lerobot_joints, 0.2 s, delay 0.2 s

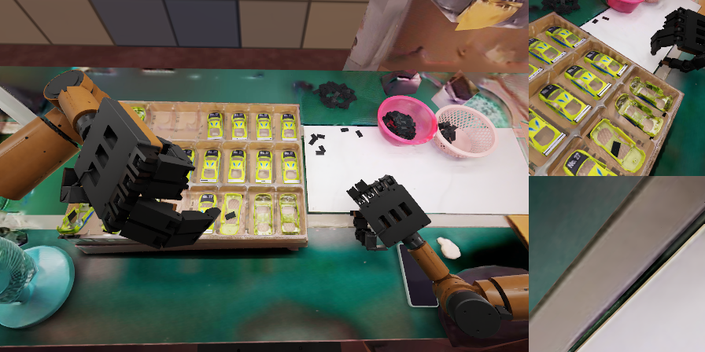R joints 106 -61 14 97 92 68 93, 418 -275 30, 35 -3 -93, -93 3 -36, 42, tips -97 -77 146, -98 -118 151, -74 -136 149, -37 -90 43, -19 -109 34. L joints -143 -57 -48 65 -159 -99 -58, 305 167 357, 1 -49 -87, -26 -84 47, 67, tips -95 70 152, -115 139 154, -91 159 152, -37 90 43, -19 109 34. Camera 180 44 776, 41 -4 -91, -3 -100 3
{"right_j1.pos": 106.1, "right_j2.pos": -60.9, "right_j3.pos": 13.8, "right_j4.pos": 97.0, "right_j5.pos": 91.9, "right_j6.pos": 67.7, "right_j7.pos": 92.9, "right_grip.pos": 28, "right_thumb_x.pos": -96.7, "right_thumb_y.pos": -77.0, "right_thumb_z.pos": 146.0, "right_index_x.pos": -98.0, "right_index_y.pos": -117.5, "right_index_z.pos": 150.7, "right_middle_x.pos": -74.2, "right_middle_y.pos": -135.5, "right_middle_z.pos": 149.2, "right_ring_x.pos": -37.1, "right_ring_y.pos": -90.2, "right_ring_z.pos": 42.8, "right_little_x.pos": -19.4, "right_little_y.pos": -109.4, "right_little_z.pos": 33.9, "left_j1.pos": -142.8, "left_j2.pos": -56.6, "left_j3.pos": -48.2, "left_j4.pos": 65.1, "left_j5.pos": -159.1, "left_j6.pos": -99.4, "left_j7.pos": -57.9, "left_grip.pos": 44, "left_thumb_x.pos": -95.5, "left_thumb_y.pos": 70.2, "left_thumb_z.pos": 152.4, "left_index_x.pos": -114.5, "left_index_y.pos": 139.5, "left_index_z.pos": 154.0, "left_middle_x.pos": -91.1, "left_middle_y.pos": 159.2, "left_middle_z.pos": 151.6, "left_ring_x.pos": -36.9, "left_ring_y.pos": 90.5, "left_ring_z.pos": 42.7, "left_little_x.pos": -18.7, "left_little_y.pos": 109.3, "left_little_z.pos": 34.3}

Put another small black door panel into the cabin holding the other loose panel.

{"right_j1.pos": 106.0, "right_j2.pos": -60.7, "right_j3.pos": 13.5, "right_j4.pos": 97.2, "right_j5.pos": 91.6, "right_j6.pos": 67.5, "right_j7.pos": 93.1, "right_grip.pos": 27, "right_thumb_x.pos": -96.6, "right_thumb_y.pos": -76.5, "right_thumb_z.pos": 146.6, "right_index_x.pos": -98.0, "right_index_y.pos": -117.5, "right_index_z.pos": 150.7, "right_middle_x.pos": -74.5, "right_middle_y.pos": -136.0, "right_middle_z.pos": 149.3, "right_ring_x.pos": -37.1, "right_ring_y.pos": -90.5, "right_ring_z.pos": 43.3, "right_little_x.pos": -19.3, "right_little_y.pos": -109.5, "right_little_z.pos": 34.6, "left_j1.pos": -142.8, "left_j2.pos": -56.6, "left_j3.pos": -48.2, "left_j4.pos": 65.1, "left_j5.pos": -159.1, "left_j6.pos": -99.4, "left_j7.pos": -57.9, "left_grip.pos": 44, "left_thumb_x.pos": -94.6, "left_thumb_y.pos": 70.7, "left_thumb_z.pos": 151.9, "left_index_x.pos": -115.2, "left_index_y.pos": 140.3, "left_index_z.pos": 153.9, "left_middle_x.pos": -91.3, "left_middle_y.pos": 159.5, "left_middle_z.pos": 151.7, "left_ring_x.pos": -36.8, "left_ring_y.pos": 90.5, "left_ring_z.pos": 43.0, "left_little_x.pos": -18.7, "left_little_y.pos": 109.4, "left_little_z.pos": 34.4}
